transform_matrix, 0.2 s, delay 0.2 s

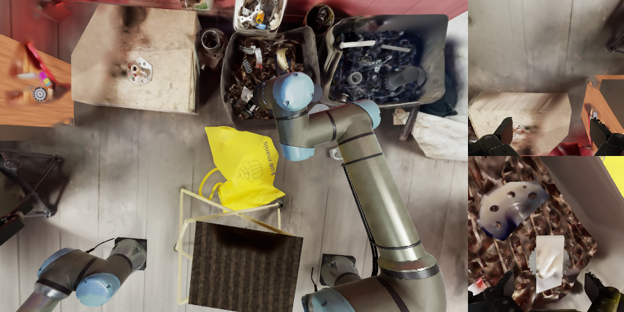R 709 -24 148, 14 21 -97, -83 56 0, 82. L 376 534 427, 45 1 -89, -1 100 1, 88. Camera 563 20 862, -10 1 -100, 7 -100 -2
right matrix: -0.545 -0.826 0.142 0.709 -0.798 0.563 0.214 -0.024 -0.257 0.003 -0.967 0.148; gripper: 0.082
left matrix: -0.891 -0.013 0.454 0.376 -0.008 1.000 0.013 0.534 -0.454 0.008 -0.891 0.427; gripper: 0.088

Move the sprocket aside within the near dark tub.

right matrix: -0.546 -0.826 0.142 0.711 -0.798 0.564 0.215 -0.019 -0.257 0.004 -0.966 0.131
